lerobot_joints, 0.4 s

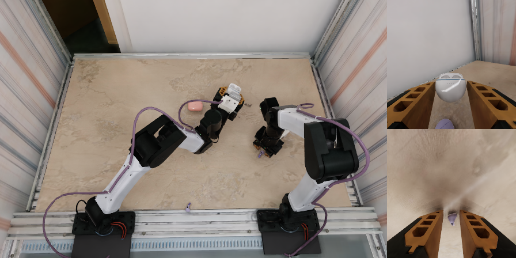R joints 8 97 51 -45 -2 53, 259 -261 12, -3 3 -100, -71 -70 0, 26. L joints -51 142 81 67 -23 13, 443 -143 130, 88 -47 10, -44 -87 -22, 49. Camera -177 17 950, 49 -1 -87, -2 -100 1
{"right_j1.pos": 8.4, "right_j2.pos": 97.4, "right_j3.pos": 51.3, "right_j4.pos": -45.3, "right_j5.pos": -2.1, "right_j6.pos": 53.2, "right_grip.pos": 28, "left_j1.pos": -51.1, "left_j2.pos": 141.9, "left_j3.pos": 80.8, "left_j4.pos": 66.6, "left_j5.pos": -22.9, "left_j6.pos": 13.1, "left_grip.pos": 53}

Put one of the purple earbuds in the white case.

{"right_j1.pos": 8.6, "right_j2.pos": 96.2, "right_j3.pos": 52.0, "right_j4.pos": -47.5, "right_j5.pos": -2.4, "right_j6.pos": 52.9, "right_grip.pos": 12, "left_j1.pos": -51.1, "left_j2.pos": 141.9, "left_j3.pos": 80.8, "left_j4.pos": 66.6, "left_j5.pos": -22.9, "left_j6.pos": 13.1, "left_grip.pos": 7}
